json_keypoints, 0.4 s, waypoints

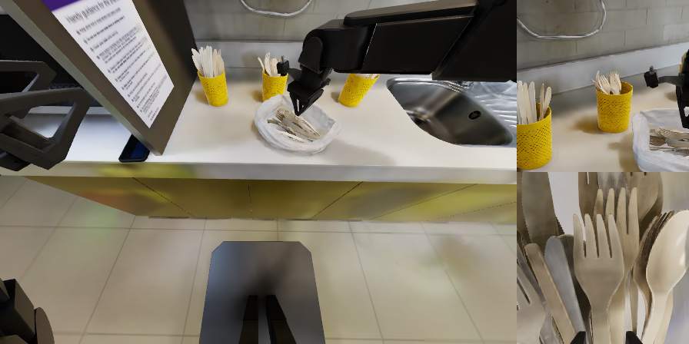R 609 -105 74, 10 1 -99, 70 -71 6, 17. L 395 266 266, 82 -57 4, -57 -82 0, 99. Base. Camera 218 26 363, 51 -1 -86, 0 -100 1
{"right": {"points": [597.4, -105.8, 193.6, 596.5, -91.5, 73.0, 622.3, -117.9, 75.4]}, "left": {"points": [296.5, 334.6, 261.9, 361.3, 217.4, 266.4, 428.9, 315.1, 266.3]}, "base": [0.0, 0.0, 0.000]}

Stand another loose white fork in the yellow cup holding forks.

{"right": {"points": [596.8, -101.6, 180.9, 588.1, -94.9, 60.0, 613.8, -120.5, 62.2]}, "left": {"points": [296.6, 334.7, 262.1, 361.4, 217.6, 266.5, 429.0, 315.2, 266.4]}}
